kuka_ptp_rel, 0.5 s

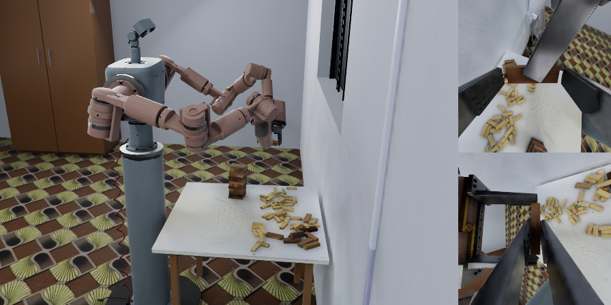R joints -13 69 27 -70 95 67 42, 546 -56 368, 17 70 -69, 8 -71 -70, 12. L joints -149 -99 134 -72 -59 79 11, 545 -38 365, 8 -71 -70, -94 -29 19, 82. Camera 562 -1776 946, -10 93 -34, 99 10 0

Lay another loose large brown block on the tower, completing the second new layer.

R: PTP_REL {A1 0.06, A2 0.00, A3 0.07, A4 0.15, A5 0.12, A6 0.07, A7 -0.03}
R: GRIP(0.0)
L: PTP_REL {A1 -0.01, A2 -0.08, A3 0.41, A4 0.46, A5 -0.11, A6 -0.58, A7 0.21}
L: GRIP(58.8)
